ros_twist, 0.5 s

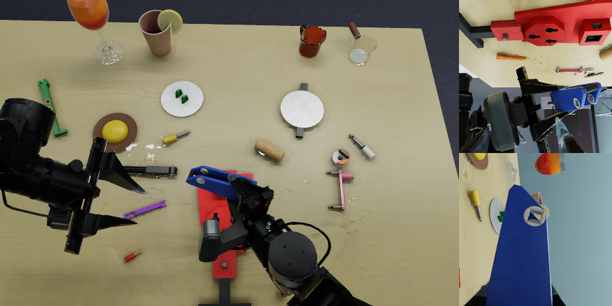R 377 -18 140, 85 50 -16, 28 -18 94, 36. L 328 132 193, -8 -74 -67, 100 -9 -1, 49. Camera 158 -11 746, 42 0 -91, -1 -100 0

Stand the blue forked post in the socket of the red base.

right_twist: {linear: {x: -0.062, y: 0.084, z: 0.023}, angular: {x: -0.18, y: -0.31, z: 0.22}}
right_gripper: {position: 0.000}
left_twist: {linear: {x: 0.000, y: 0.000, z: 0.000}, angular: {x: 0.00, y: 0.00, z: 0.00}}
left_gripper: {position: 0.048}
